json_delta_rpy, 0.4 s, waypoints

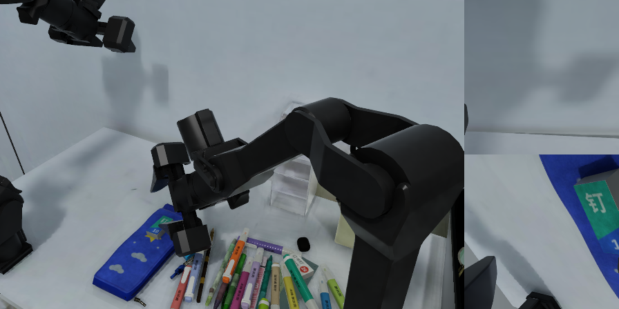R 165 80 86, 6 75 -66, -49 -55 -67, 59. L 358 311 290, 78 -1 -63, 0 -100 2, 86. Camera -221 -263 536, 74 38 -56, 45 -89 0

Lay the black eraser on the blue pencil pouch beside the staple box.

{"right": {"position": {"x": -1.7, "y": -3.8, "z": 9.3}, "rotation": {"roll": -5.8, "pitch": -21.4, "yaw": 20.4}, "grip": 0.46}, "left": {"position": {"x": 0.0, "y": 0.0, "z": -0.2}, "rotation": {"roll": 0.0, "pitch": -0.1, "yaw": 0.1}}}
